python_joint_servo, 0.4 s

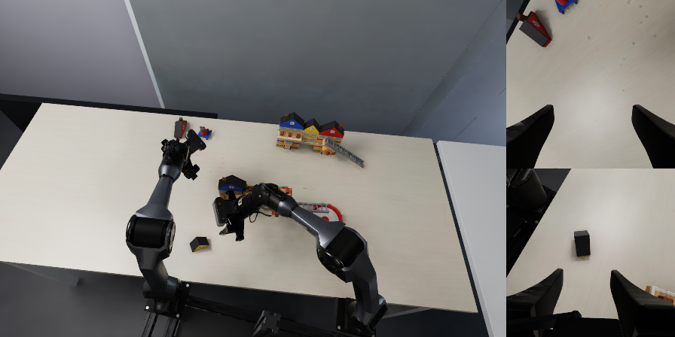R joints 58 119 -93 43 54 -79, 213 156 136, -18 60 -78, 95 32 2, 56. L joints -4 98 -80 8 54 38, 416 331 160, 38 20 -90, -56 -72 -40, 86. Camera -120 43 1056, 51 3 -86, 10 -99 3
right.servo_j([1.011, 2.076, -1.620, 0.743, 0.935, -1.387])
right.gripper.move(0.056)
left.servo_j([-0.063, 1.715, -1.400, 0.147, 0.941, 0.660])
left.gripper.move(0.086)

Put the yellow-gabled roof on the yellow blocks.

right.servo_j([1.080, 2.264, -1.792, 0.787, 0.966, -1.492])
right.gripper.move(0.055)
left.servo_j([0.036, 1.905, -1.634, -0.015, 0.909, 0.614])
